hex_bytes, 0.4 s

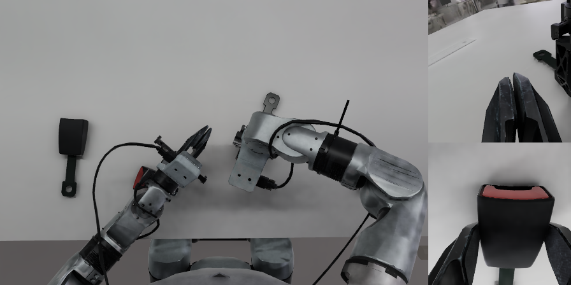R 72 700 78, -2 100 -3, -92 0 38, 50. L -22 644 104, 61 9 79, 74 27 -61, 0. Camera 721, -1 99 13, 100 1 0

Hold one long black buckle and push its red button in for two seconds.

80A7EB73A79F86B8DAE4E800800800800800800FFF
